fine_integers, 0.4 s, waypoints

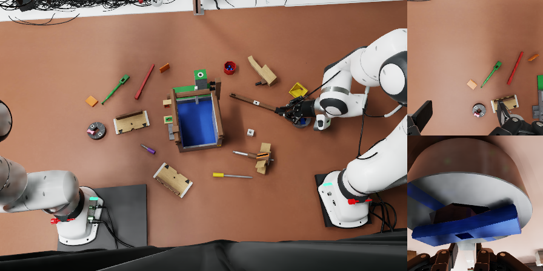R 361 -352 18, 31 64 -71, -90 43 0, 29. L 574 522 498, 6 -2 -100, -3 -100 1, 88. Camera -165 28 1171, 35 -1 -94, -6 -100 -1
36056,-35160,1820,-12949,20447,5342,2861,57380,52223,49770,31250,-486,1005,8835

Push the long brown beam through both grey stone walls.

36177,-35241,3597,-13046,20565,5285,0,57382,52221,49774,31250,-486,1007,8840
